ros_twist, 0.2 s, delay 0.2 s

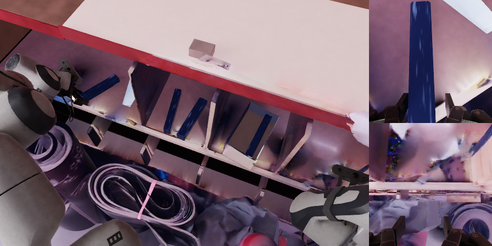R 427 -275 131, 33 -1 -94, -4 -100 0, 59. L 583 706 29, 34 -23 -91, -55 -84 0, 56. Camera 43 58 1047, 48 16 -86, 33 -95 0

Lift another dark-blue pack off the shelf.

right_twist: {linear: {x: 0.000, y: 0.000, z: 0.000}, angular: {x: 0.00, y: 0.00, z: 0.00}}
right_gripper: {position: 0.060}
left_twist: {linear: {x: 0.012, y: 0.007, z: -0.011}, angular: {x: 0.08, y: 0.11, z: 0.07}}
left_gripper: {position: 0.056}
